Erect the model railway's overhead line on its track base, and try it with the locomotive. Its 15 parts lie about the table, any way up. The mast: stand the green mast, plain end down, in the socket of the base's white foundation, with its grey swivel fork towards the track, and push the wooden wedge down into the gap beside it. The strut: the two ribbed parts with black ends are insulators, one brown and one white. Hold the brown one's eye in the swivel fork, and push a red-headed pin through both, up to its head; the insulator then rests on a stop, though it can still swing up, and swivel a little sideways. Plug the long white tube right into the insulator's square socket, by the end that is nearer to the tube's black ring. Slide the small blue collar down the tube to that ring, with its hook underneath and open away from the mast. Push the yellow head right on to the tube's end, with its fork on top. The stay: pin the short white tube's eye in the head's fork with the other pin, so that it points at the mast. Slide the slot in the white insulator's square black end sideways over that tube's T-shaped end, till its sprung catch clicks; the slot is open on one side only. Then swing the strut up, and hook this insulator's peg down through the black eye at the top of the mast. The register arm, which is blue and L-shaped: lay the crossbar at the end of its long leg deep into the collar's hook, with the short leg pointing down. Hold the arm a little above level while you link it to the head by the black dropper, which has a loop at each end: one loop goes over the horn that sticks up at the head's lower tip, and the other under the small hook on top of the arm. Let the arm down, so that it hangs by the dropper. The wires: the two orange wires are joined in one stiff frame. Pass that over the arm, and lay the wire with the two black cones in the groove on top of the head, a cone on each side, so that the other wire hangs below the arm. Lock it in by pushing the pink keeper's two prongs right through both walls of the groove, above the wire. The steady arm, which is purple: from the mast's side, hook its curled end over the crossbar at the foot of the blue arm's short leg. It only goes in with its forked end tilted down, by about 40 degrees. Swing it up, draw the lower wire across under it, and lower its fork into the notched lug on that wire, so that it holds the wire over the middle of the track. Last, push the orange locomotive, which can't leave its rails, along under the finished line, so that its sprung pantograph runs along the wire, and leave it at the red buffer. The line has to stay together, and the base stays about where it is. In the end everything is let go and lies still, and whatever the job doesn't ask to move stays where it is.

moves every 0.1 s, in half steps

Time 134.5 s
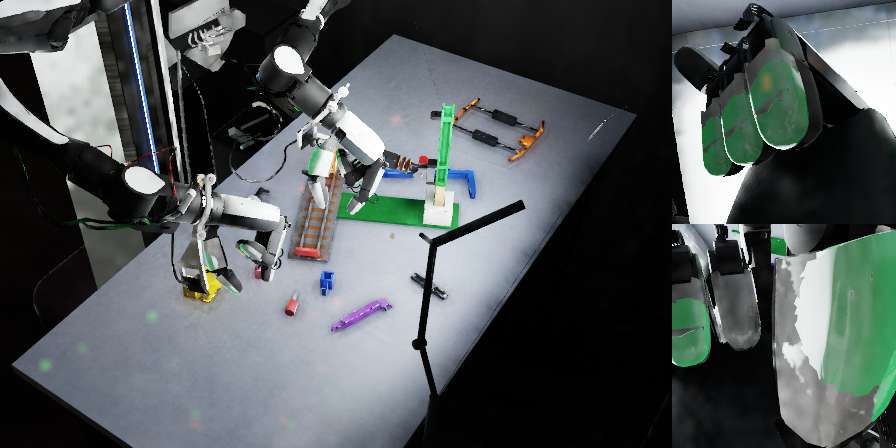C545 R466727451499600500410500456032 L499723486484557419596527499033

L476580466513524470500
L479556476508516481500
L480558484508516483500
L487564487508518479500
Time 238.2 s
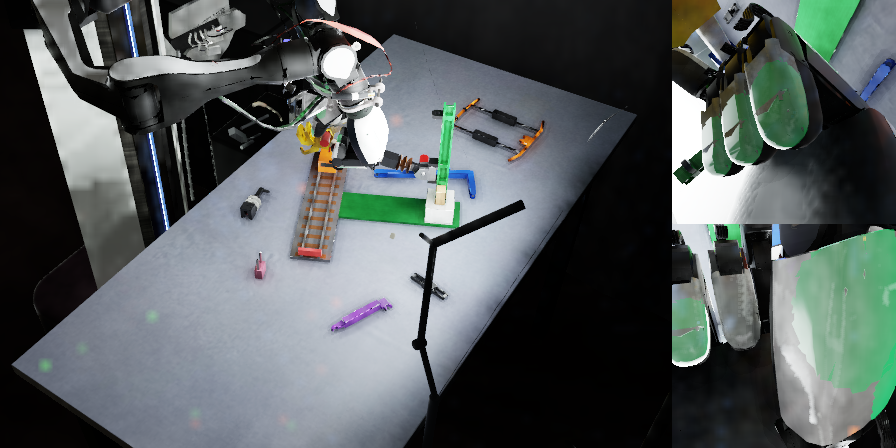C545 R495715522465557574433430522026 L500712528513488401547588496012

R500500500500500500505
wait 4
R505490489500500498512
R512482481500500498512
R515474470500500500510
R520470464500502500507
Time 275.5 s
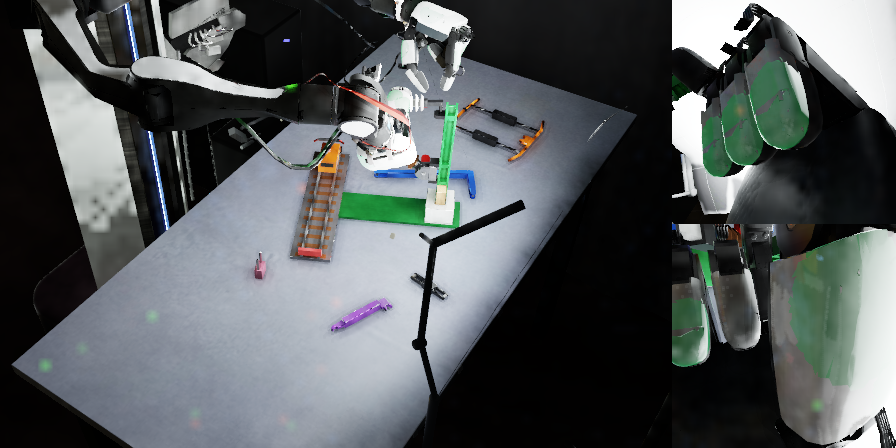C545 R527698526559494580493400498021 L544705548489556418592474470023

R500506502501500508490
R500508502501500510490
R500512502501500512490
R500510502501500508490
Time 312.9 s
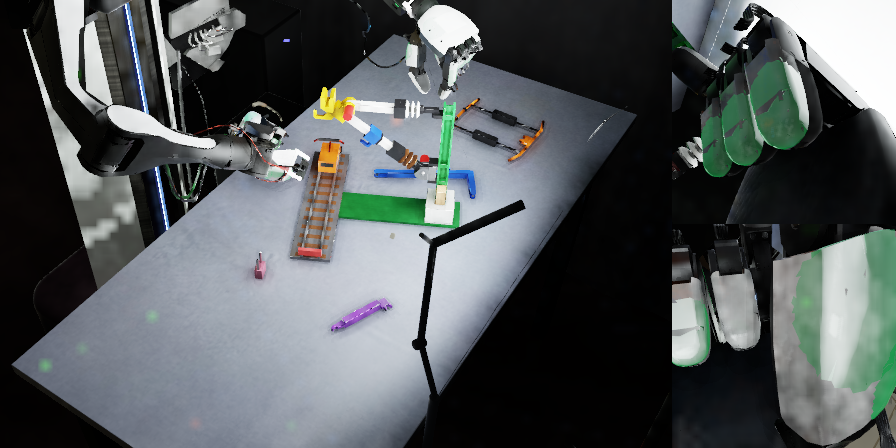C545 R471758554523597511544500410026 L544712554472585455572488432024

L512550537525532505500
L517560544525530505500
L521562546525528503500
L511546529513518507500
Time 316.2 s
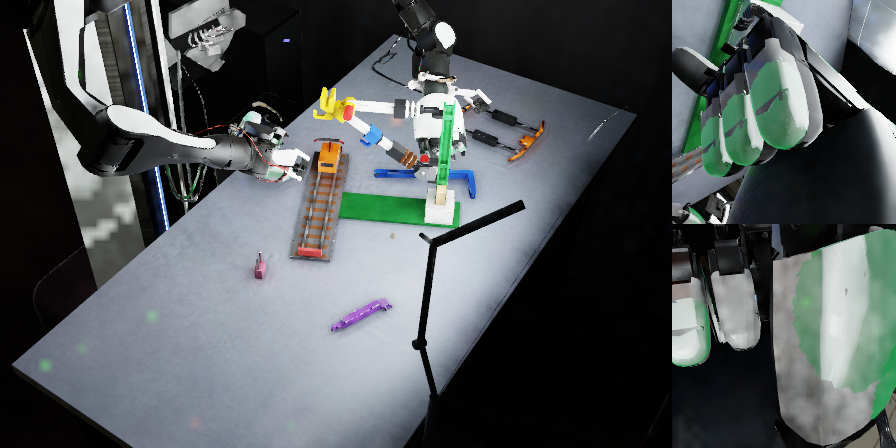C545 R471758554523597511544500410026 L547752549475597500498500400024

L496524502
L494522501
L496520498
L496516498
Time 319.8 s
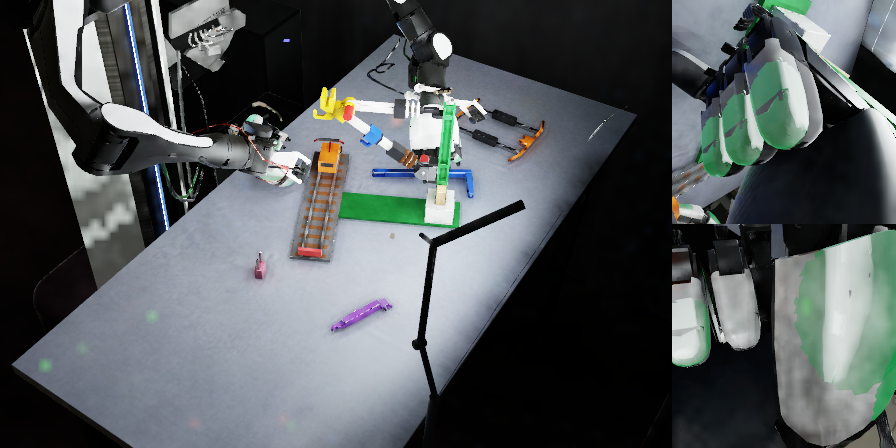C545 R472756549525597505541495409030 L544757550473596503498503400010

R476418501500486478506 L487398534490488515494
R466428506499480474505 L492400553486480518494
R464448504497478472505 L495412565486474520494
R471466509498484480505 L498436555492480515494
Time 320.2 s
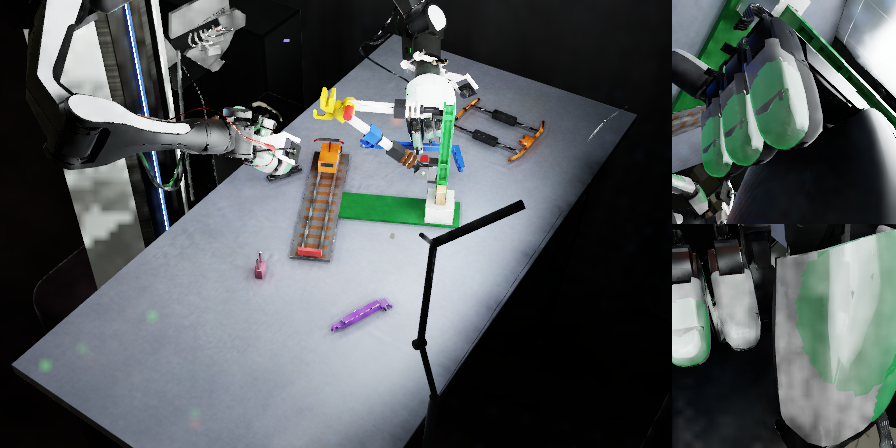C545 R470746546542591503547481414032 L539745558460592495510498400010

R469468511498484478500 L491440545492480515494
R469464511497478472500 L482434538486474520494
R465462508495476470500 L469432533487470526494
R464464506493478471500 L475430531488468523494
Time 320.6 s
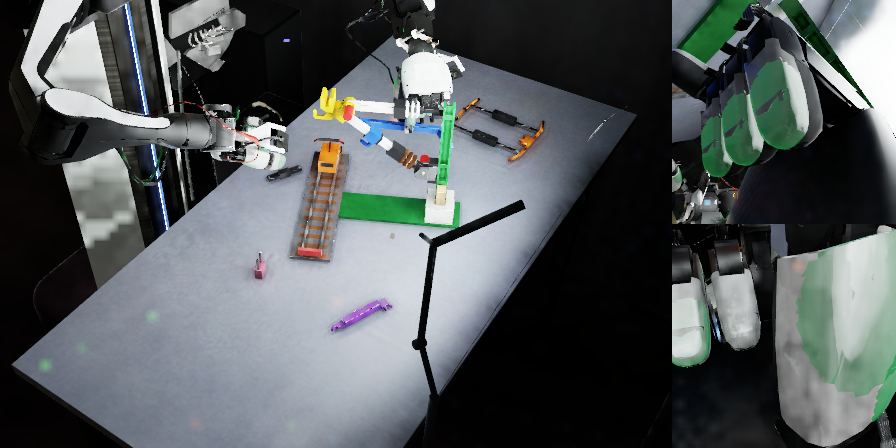C545 R467742543560580502550465421032 L532738564448584483526497404010

R468464505491480469500 L476434525488466521494
R469464507491480469500 L476440519488466521494
R473466507491480469500 L473448513490466521494
R474468505489480469500 L473452509492466521494
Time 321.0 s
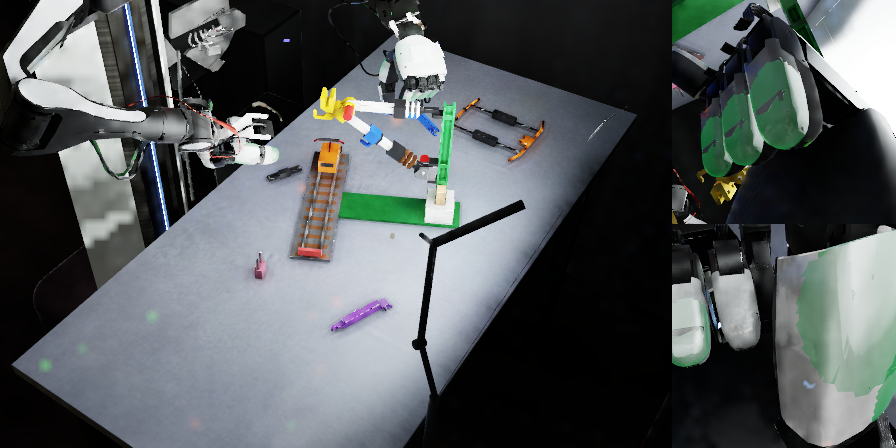C545 R465737540577564502547445432032 L525732567440573468547500412010

R478472500489482469500 L470458505492468523494
R480472498489482471500 L470462503492468523494
R483478492485484471500 L470466501494468523494
R487480489485484471500 L466470500495468525494
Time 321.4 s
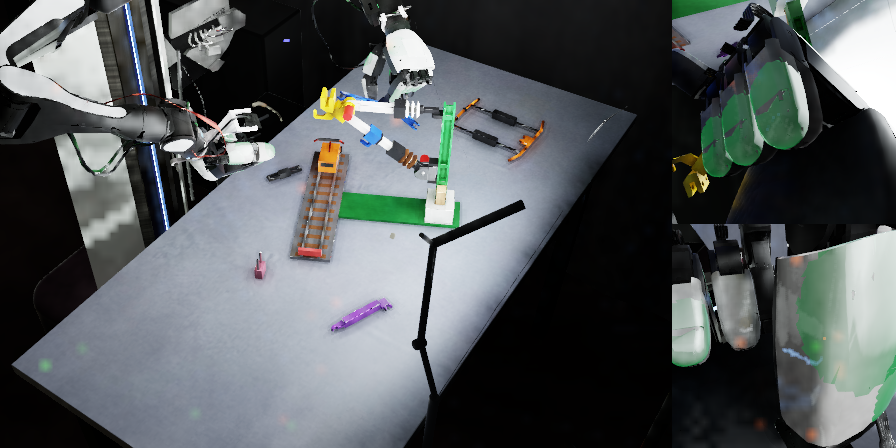C545 R464734535590544503538426444032 L517729568436562455563510423010

R490484485485486471500 L464474498497468525494
R494486479483488472500 L464478498497470525494
R497490474481488472500 L461480494497470525494
R497492472481488472500 L461482494497470525494
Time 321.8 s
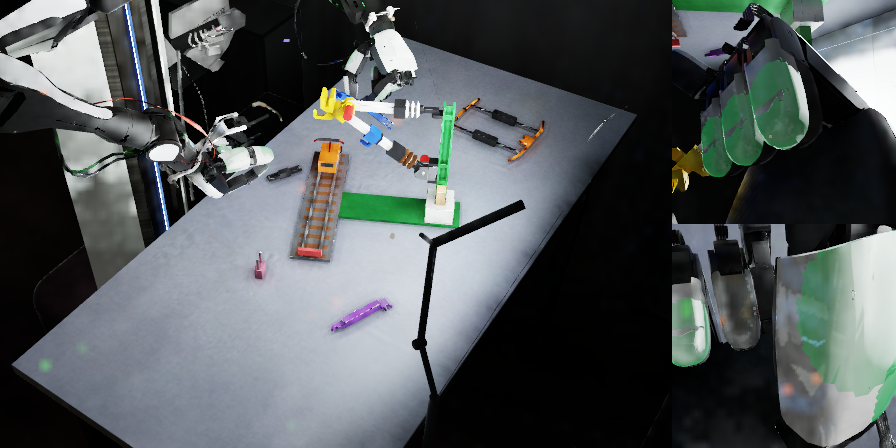C545 R465732527597524505524412459032 L507728569434550443574525437010

R499494468481486472500 L459482492497470526494
R498498464481486472500 L459484490497470526494
R500498460481488472500 L461484488497472526494
R498500460481486474500 L462484486497472526494
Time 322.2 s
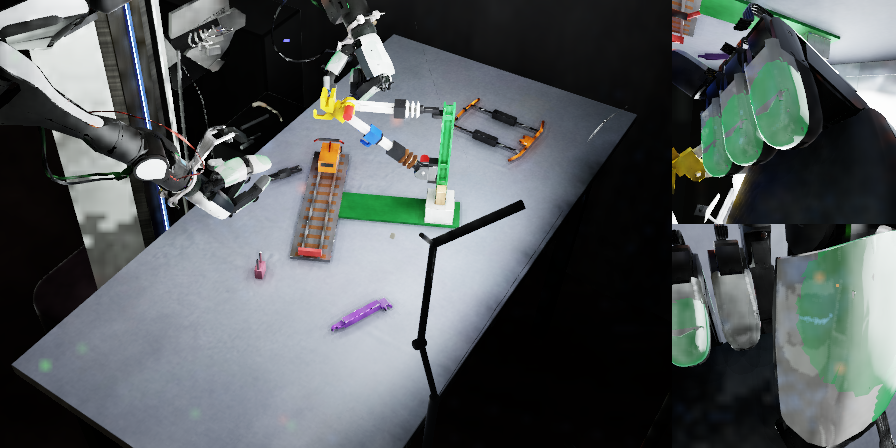C545 R466731519599504512507403475032 L497728568436538433576543452010

R494500464481484474500 L464484484495470525494
R492500463481482474500 L466484480493470525494
R486500467483480474500 L465484478493470527494
R485500469485478475500 L467486475493472527494
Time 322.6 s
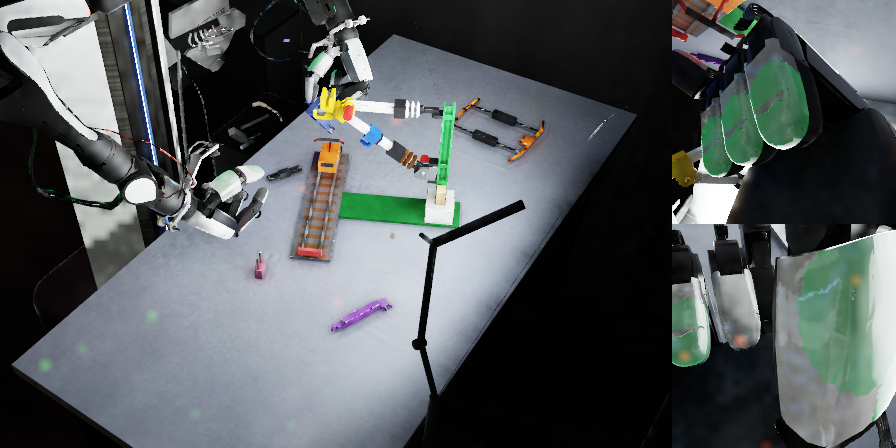C545 R464731511595487527489401489032 L488728566443525422574558465010

R481500472485476475500 L471484473493472527494
R481500472485476475500 L475484469491470527494
R477500474488474477500 L476482466491470527494
R477498476488474477500 L476484464491470527494
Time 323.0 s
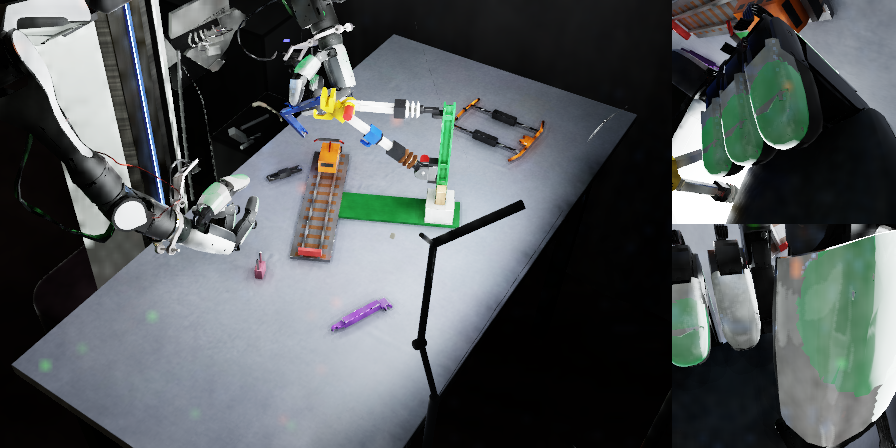C545 R459730504585475546473404497032 L480727562454513412565572477010

R476498480489474475500 L482482462489470527494
R478496482489474475500 L484482462489470529494
R478498484491474475500 L490484459489470527494
R480496484491476473500 L491484457489470527494
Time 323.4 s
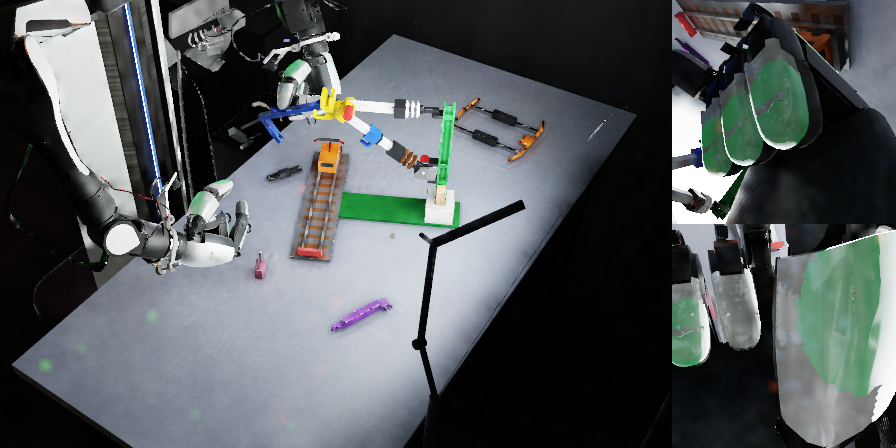C545 R453728499569465564456410498032 L475725556469501405552584484010

R482496484491476471500 L495484456489470527494
R482496486491476471500 L497486454489470527494
R486496485491478471500 L501488452489470527494
R488498485491480469500 L503488451489470527494
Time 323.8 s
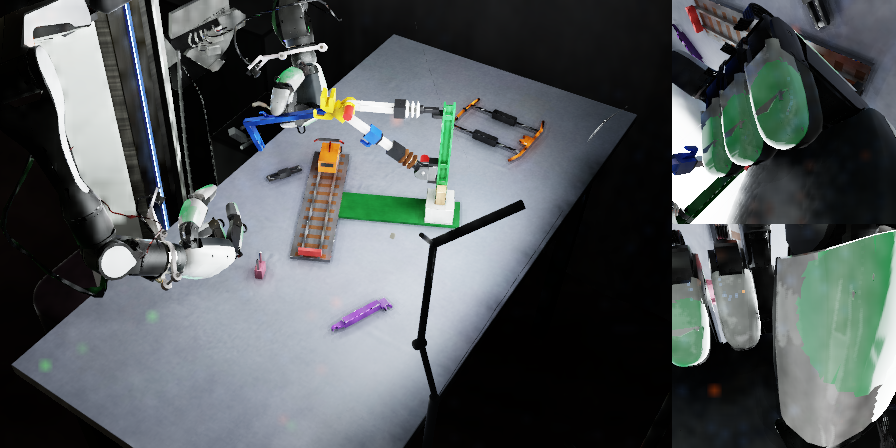C545 R449726495548459578439421496032 L472723549487491401536592487010

R493498487490482467500 L507488449489470527494
R493498487490482467500 L508490447489470527494
R495498488490482467500 L510492443491470527494
R499500486490484467500 L512496440491472527494
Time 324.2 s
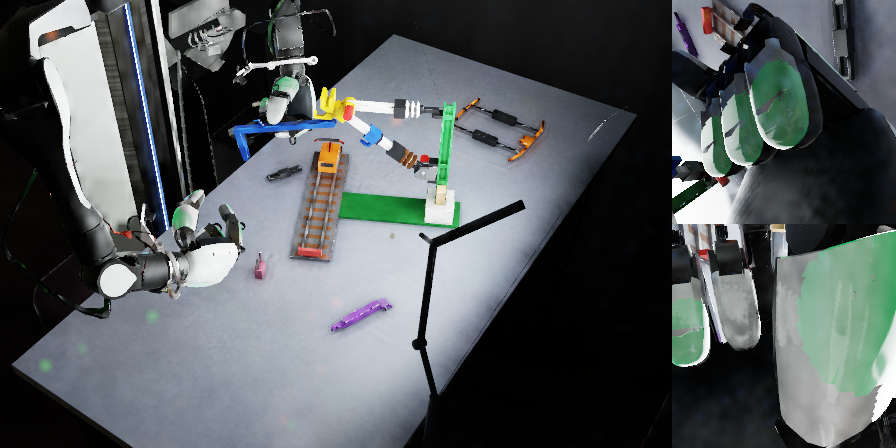C545 R446725491527458587424436492033 L472722539507485401519597487010

R501502488490486465500 L513498436491472529494
R503502490488486465500 L511500432493472531494
R503502492488488465500 L504500425495474533494
R507502491490490463500 L499500420497476532494
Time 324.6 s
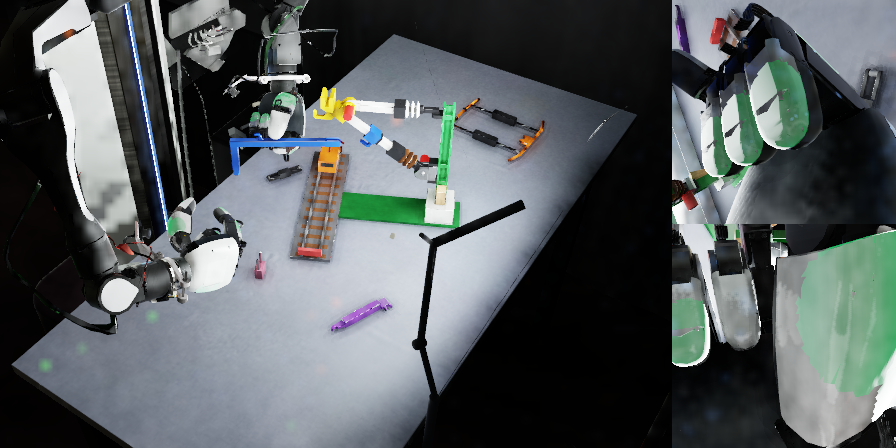C545 R444724487507463593412454488033 L472722527527486405499599485010

R507498505492490467500 L491500418499478530494
R508498519493492473500 L488500421501482528494
R509496523496496478500 L485500433500488522494
R508498519501500488500 L486498443502492516494
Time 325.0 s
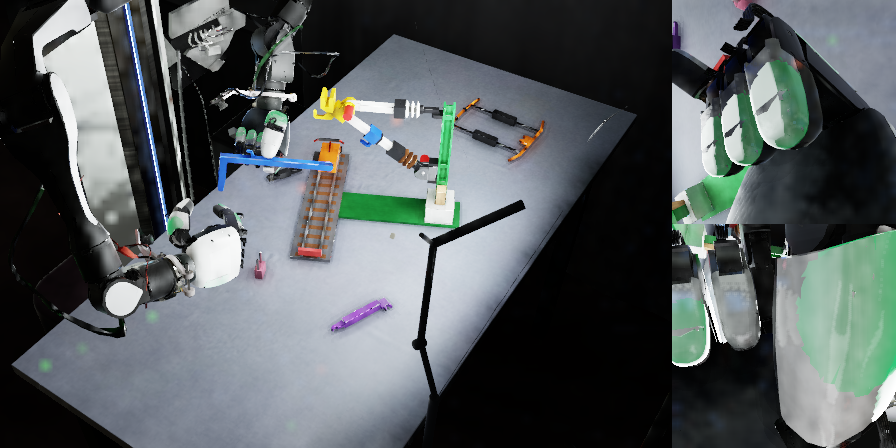C545 R443723488495469595406468484033 L468722514537491408482597484010

R507500513 L489496455503494512494
R509502511 L494496462505494510494
R511504511 L499496468505494508494
R511504511 L503498474502494504494
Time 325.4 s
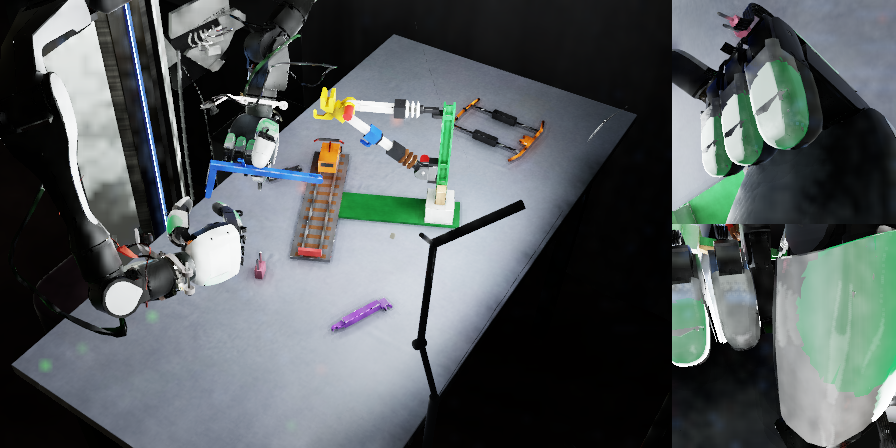C545 R443723488494468595406470484033 L465721508539496408475596485010

R511504509 L506498479502494502494
R507504507 L506500483504494502494
R505502506 L508498485504494502494
R502502504 L508498485502494502494
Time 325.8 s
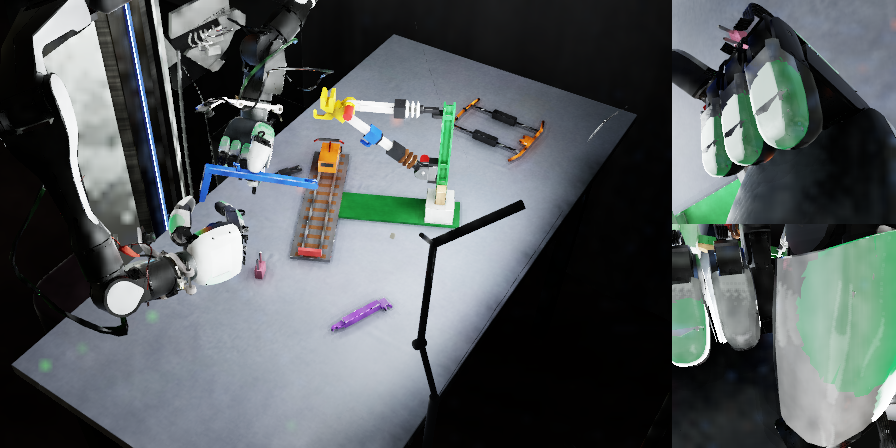C545 R444723489495468595406470485033 L463721505540498409472595486010

L510498485502494502494
L513500491
L515500494
L518500498
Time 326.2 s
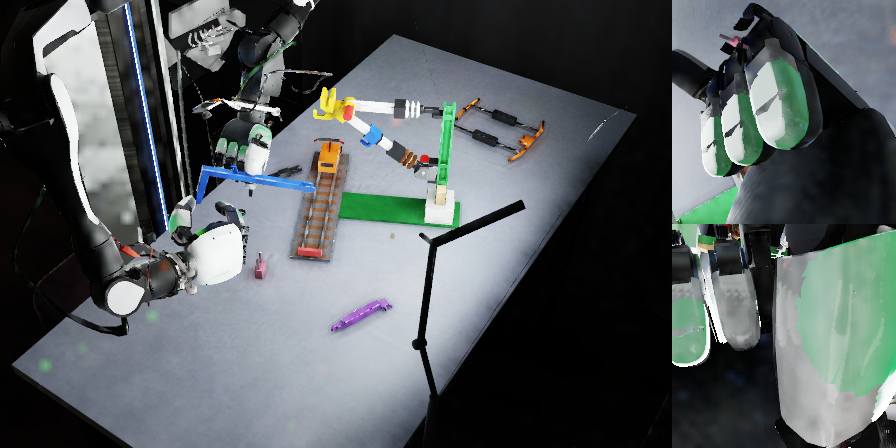C545 R444723489495468594406470485033 L462721503541499409470594485010

L518500498
L520500500504496498494
L520500500502496496494
L518500500
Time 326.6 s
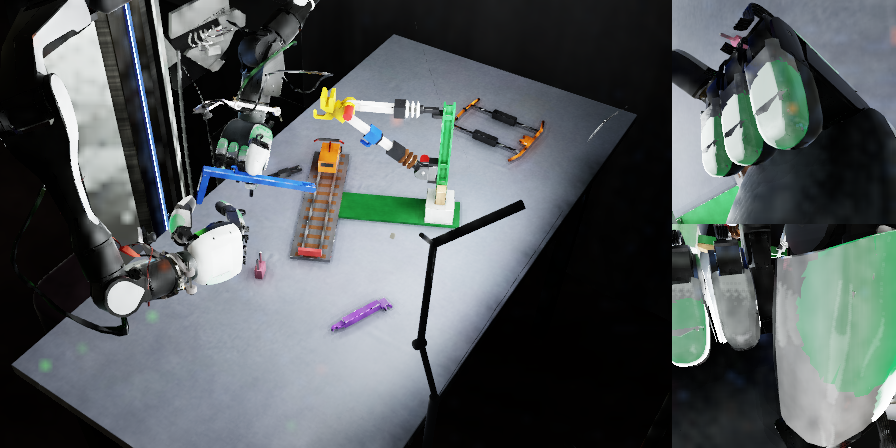C545 R444723489495468594406470485033 L463721503541499409471595486010

L510500501
L506502501
hold
hold
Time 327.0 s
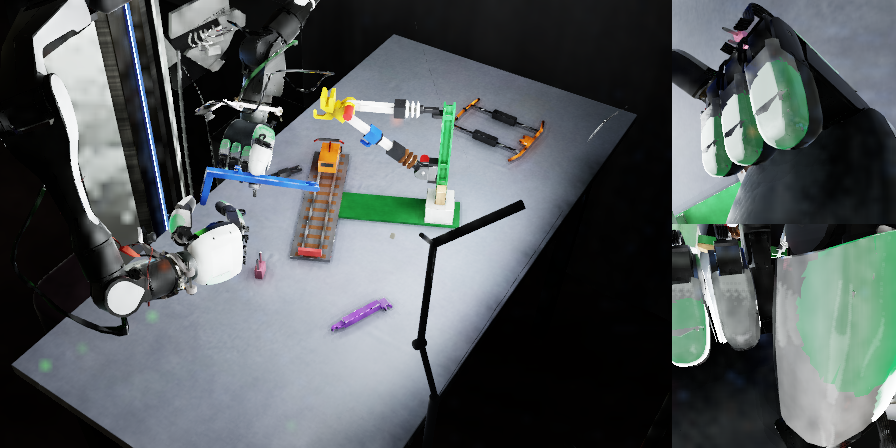C545 R444723489495468594406470485033 L464721503542499409472595486010

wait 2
R500496514496500500500
R497494528492500499500
R497490525
R496488521496498500500
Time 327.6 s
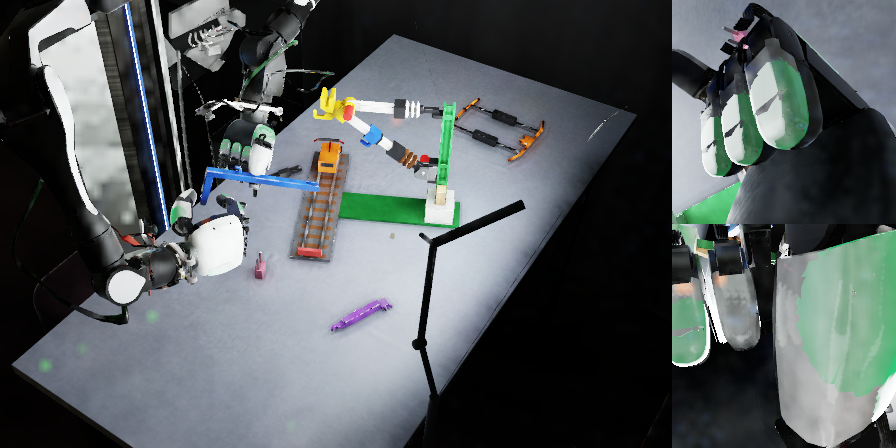C545 R444723493495471596405470486033 L464721503542499409472595486010

R498492520494500501500
R498490520494500501500
R496492517
R497492512
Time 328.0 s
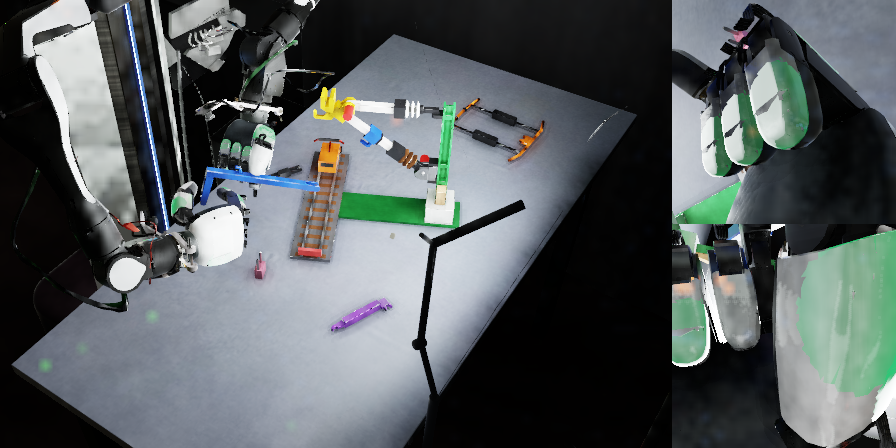C545 R444722497495474596406470487033 L464721503542499409472595486010

R497494512
R498494514
R498494516
R499496510
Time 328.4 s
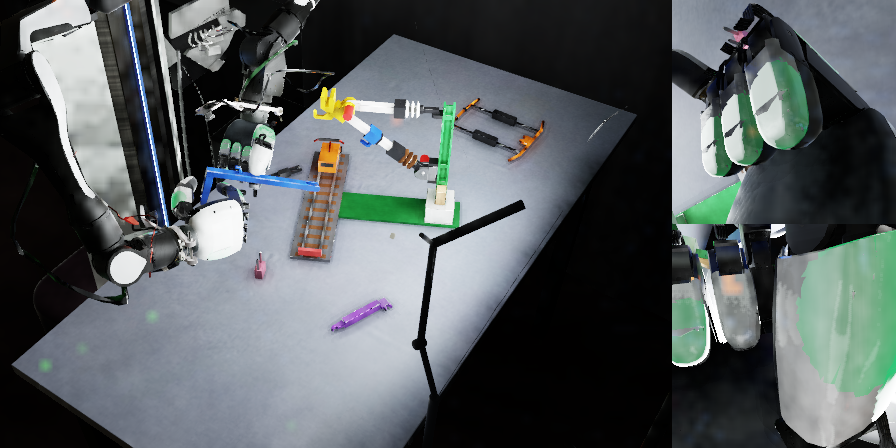C545 R444721499495474596406470487033 L464721503542499409472595486010

R498496504
hold
hold
hold
hold
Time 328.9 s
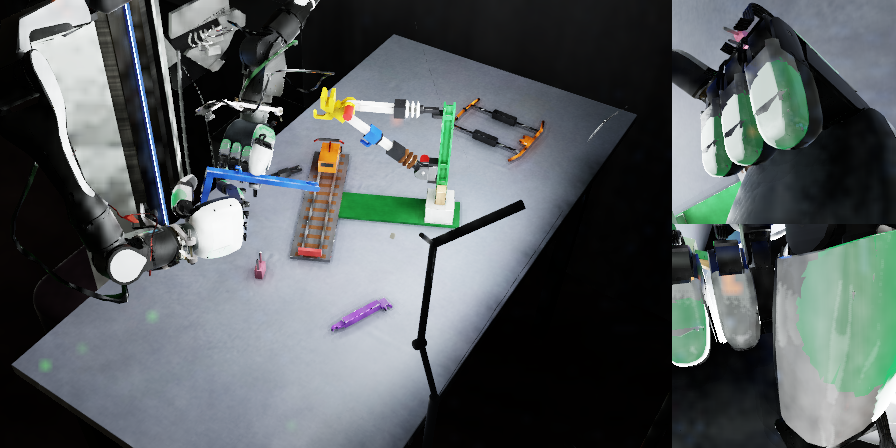C545 R444721500495474596406470487033 L464721503542499409472595486010

R500500498500500500465
R500500498500500500465
R500500500500500500479
R500500500500500500493
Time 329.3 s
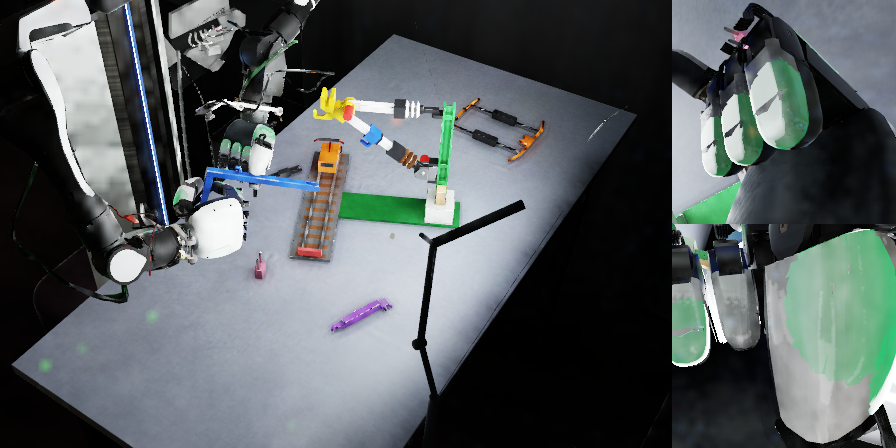C545 R444721500495474596406470487012 L464721503542499409472595486010

R500500500500500500493
R500500500500500500493
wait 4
L500500500502500500526
L500500500500500500526
L500500500500500500519
L500502502500500502512
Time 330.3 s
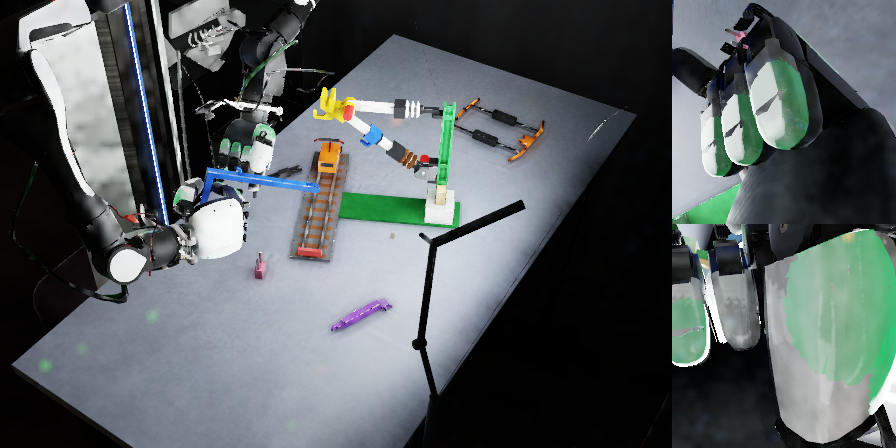C545 R444721500495474597406469487012 L464721503542498409472595485023

L500502502502500502508
L502502502502500500506
L502500500500498500505
hold
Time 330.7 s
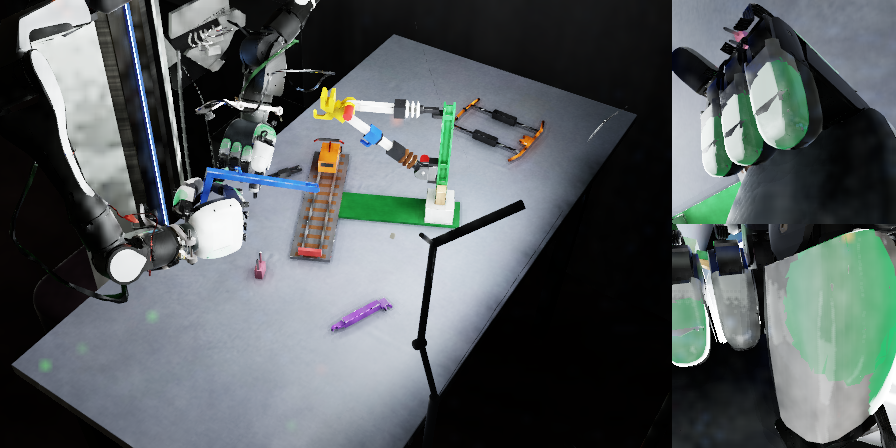C545 R444721500495474596406469487012 L464721503542499409471595485026

hold
hold
hold
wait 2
L492502519
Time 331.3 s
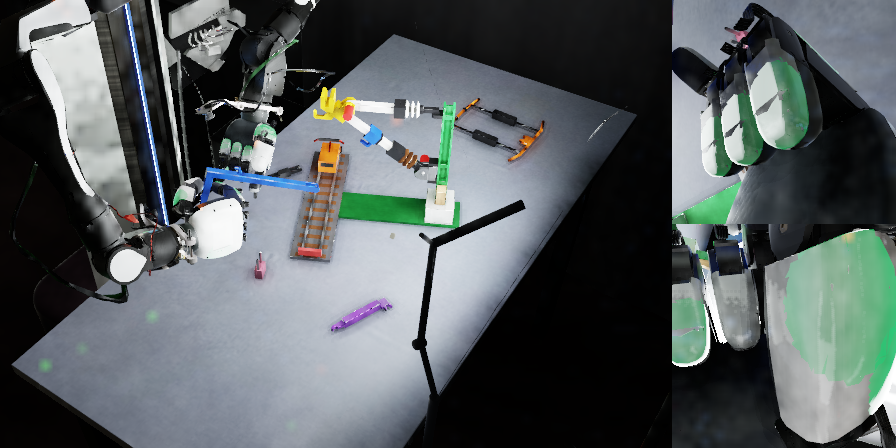C545 R444721500495474596406469487012 L464721503543498410472595485026

L484502536
L474502553
L472502561
L479504567503510488500
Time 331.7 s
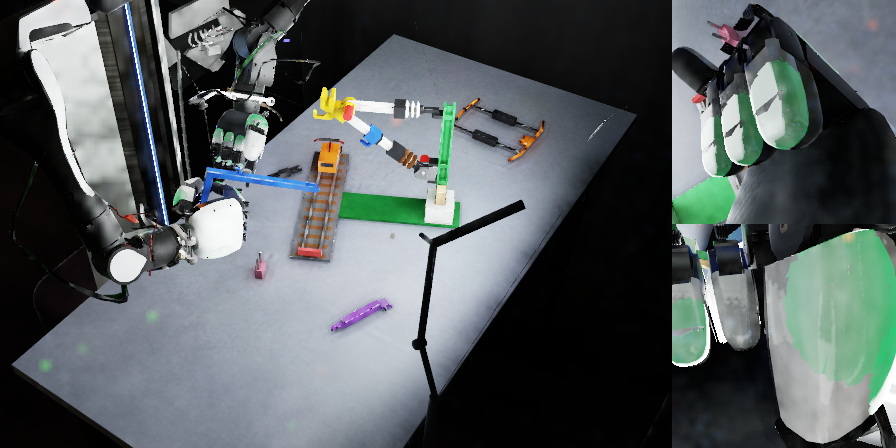C545 R444721500495474596406469487012 L459721512541498409472595485026

L487506570504518477500
L506508558507518471500
L517510546507518467500
L520510538507518467500
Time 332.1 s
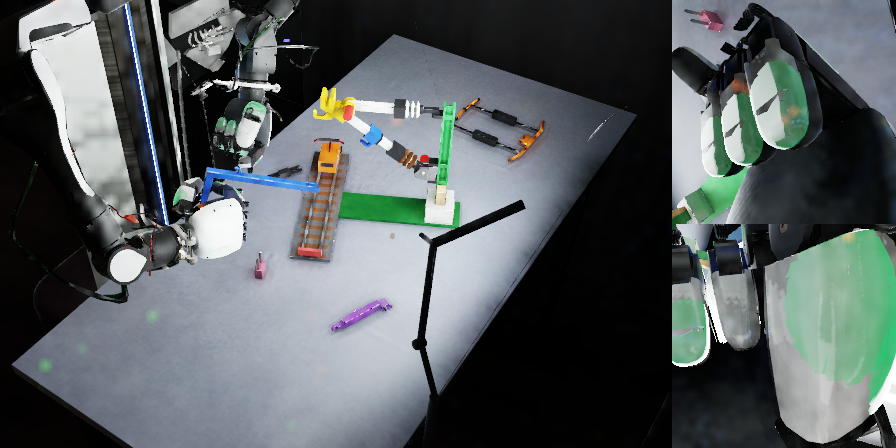C545 R444721500495474596406469487012 L458722522526494404489599491026

L518510538507520467500
L516508535507522469500
L516508533507522469500
L517510530507520471500
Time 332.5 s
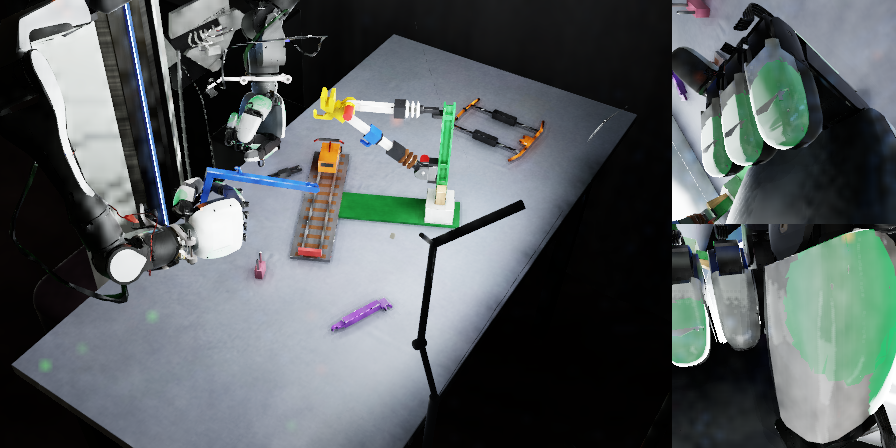C545 R444721500495474596406469487012 L459724528507495400509599495026

L513510531507520471500
L511508529505522469500
L509508527505522469500
L511508525505522469500
